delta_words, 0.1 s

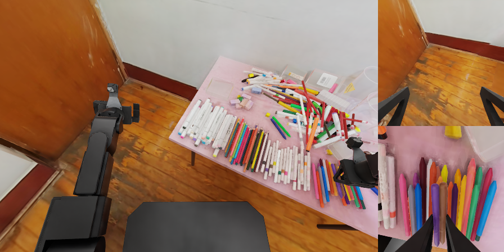R 485 558 123, -1 100 2, 99 1 -14, 16. L -255 509 385, -10 52 85, 99 16 2, 99. Base. Camera 594, 0 87 50, 100 0 0

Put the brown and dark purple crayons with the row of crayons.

R right 4 down 4 near 7 tipnear 1 tipright 1 close 5 B500500500
